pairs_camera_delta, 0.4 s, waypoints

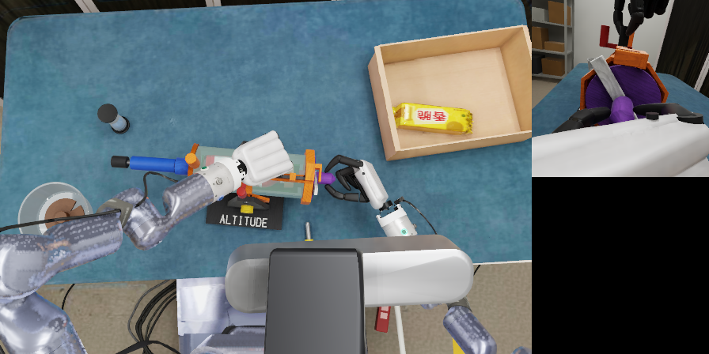R 133 5 996, -100 -4 1, 4 -100 2, 25, tips -31 83 144, -33 121 145, -39 82 103, -49 85 83, -67 89 77. L 3 -9 917, 11 39 91, 91 -42 7, 16, tips 37 83 139, 43 117 136, 48 81 97, 58 84 76, 74 85 68. Camera 1124, 0 -17 -99

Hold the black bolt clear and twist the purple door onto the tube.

R: position x=-4 y=+0 z=+0 rotation rx=-4.1 ry=-0.3 rz=+0.1 grip=-25 thumb thumb_x=+0 thumb_y=-1 thumb_z=+1 middle middle_x=+0 middle_y=+0 middle_z=+0 | L: position x=+0 y=-1 z=+0 rotation rx=+0.2 ry=+0.0 rz=-0.1 grip=-12 thumb thumb_x=+0 thumb_y=+0 thumb_z=+0 index index_x=+0 index_y=+1 index_z=+0 little little_x=+0 little_y=+0 little_z=+0
